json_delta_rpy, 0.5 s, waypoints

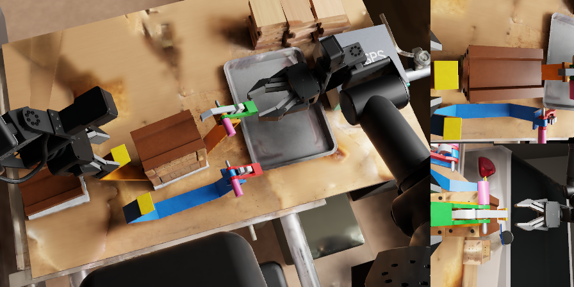R 423 -218 144, -14 99 -9, 99 14 0, 44. L 381 92 215, 5 -42 -91, -99 -12 0, 50. Camera 118 -40 932, 30 -8 -95, -27 -96 0

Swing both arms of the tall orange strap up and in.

{"right": {"position": {"x": 0.7, "y": -1.0, "z": 0.5}, "rotation": {"roll": -0.1, "pitch": 0.0, "yaw": -0.2}, "grip": 0.41}, "left": {"position": {"x": -11.2, "y": 65.6, "z": -73.1}, "rotation": {"roll": -10.8, "pitch": -0.7, "yaw": 1.6}, "grip": 0.13}}
